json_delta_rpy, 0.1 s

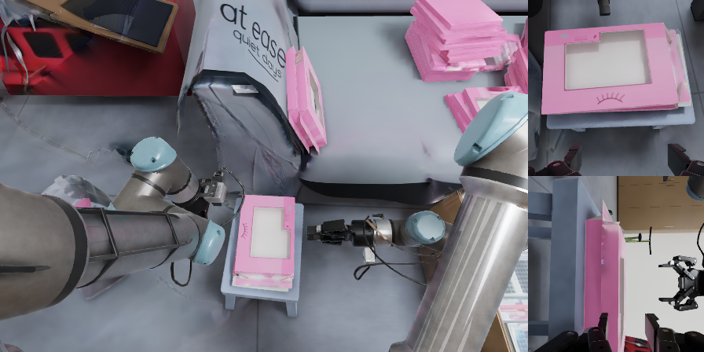R 450 -92 -123, 3 99 -11, 0 11 99, 42. L 452 174 -44, -3 -26 -97, -99 13 0, 88. Camera 108 29 758, 52 2 -86, 1 -100 -1

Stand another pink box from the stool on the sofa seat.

{"right": {"rotation": {"roll": 0.0, "pitch": 0.1, "yaw": -0.2}}}
